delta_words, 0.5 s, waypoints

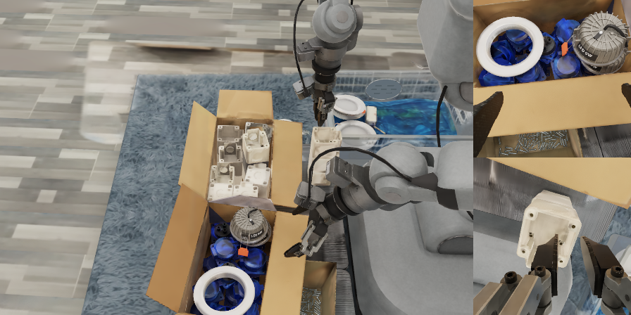R 208 952 1008, 2 100 0, -26 0 96, 23. L 101 915 622, -55 83 12, 22 1 98, 100. Camera 1160, -1 74 68, 100 1 0

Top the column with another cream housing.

R left 60 up 6 near 13 ccw 35 open 1
